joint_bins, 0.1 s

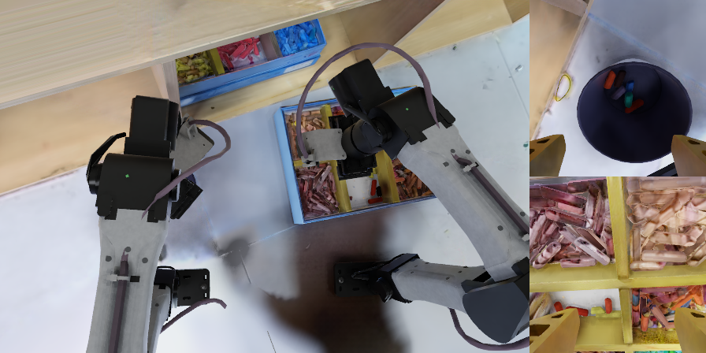R joints 26 93 73 -71 4 -71, 257 -113 126, 2 -6 -100, 99 14 1, 59. L joints -5 67 56 -71 1 35, 202 213 146, 13 -1 -99, -64 -77 -8, 70. Camera 129 157 794, 11 -18 -98, -2 -98 18

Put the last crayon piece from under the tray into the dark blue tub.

128 128 128 128 128 128 163 128 128 128 128 128 128 190
